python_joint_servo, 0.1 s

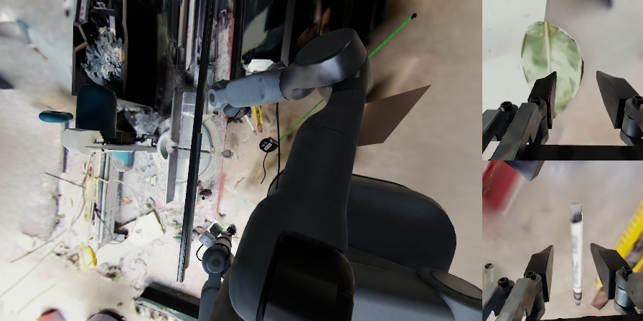R joints -74 33 3 80 130 -33 47, 200 -434 15, -11 13 -98, -75 -66 -1, 36. L joints 41 -58 58 -98 -98 34 -67, 176 77 22, 4 6 -100, -44 -89 -7, 36. Camera 45 -365 954, 15 12 -98, -97 -18 -17
right.servo_j([-1.283, 0.574, 0.047, 1.388, 2.262, -0.569, 0.820])
right.gripper.move(0.036)
left.servo_j([0.722, -1.014, 1.011, -1.707, -1.705, 0.588, -1.175])
left.gripper.move(0.036)

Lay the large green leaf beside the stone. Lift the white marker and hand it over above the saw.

right.servo_j([-1.260, 0.556, 0.000, 1.380, 2.273, -0.556, 0.804])
right.gripper.move(0.032)
left.servo_j([0.713, -1.022, 1.029, -1.682, -1.696, 0.582, -1.154])
left.gripper.move(0.033)
